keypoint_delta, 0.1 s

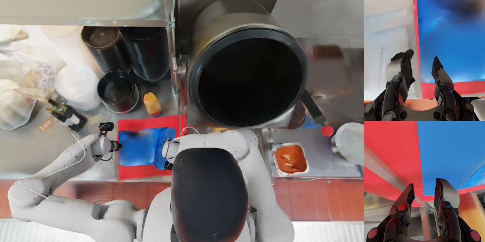R -45 1229 296, -8 93 35, -97 -15 19, 32. L -339 1200 276, 8 97 22, 99 -9 6, 28. Camera 1256, 0 94 33, 100 -1 0

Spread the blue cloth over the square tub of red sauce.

R501504500496500501504501499 L500500500496500500504499500
